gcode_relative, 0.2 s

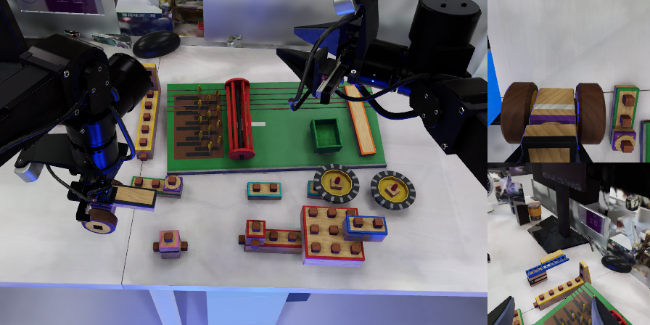R 453 -47 327, 42 90 -14, 90 -43 -5, 51. L 307 211 142, -1 12 -99, 100 2 0, 31. Camera -10 8 700, 57 0 -82, 7 -100 5

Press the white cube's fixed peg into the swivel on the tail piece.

T1 G91 G1 X17.1 Y-25.0 Z-2.3 A1.4 B12.9 C-6.2 S52.1
T2 G91 G1 X-3.5 Y17.4 Z-27.9 A13.3 B0.3 C-4.1 S0.0
